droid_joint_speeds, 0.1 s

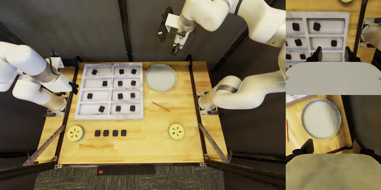R joints -36 -31 -51 -6 75 -16, 231 -264 327, 16 3 -99, 94 -32 14, 89. L joints -3 -54 -32 1 85 -94, -15 310 276, -1 0 -100, -1 100 0, 54. Camera -284 -73 886, 37 0 -93, -1 -100 0

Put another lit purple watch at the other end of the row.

[0.22, 0.68, -0.48, 0.02, -0.15, 0.91, 0.00, 0.00, 0.00, 0.00, 0.00, 0.00, 0.00, 0.39]
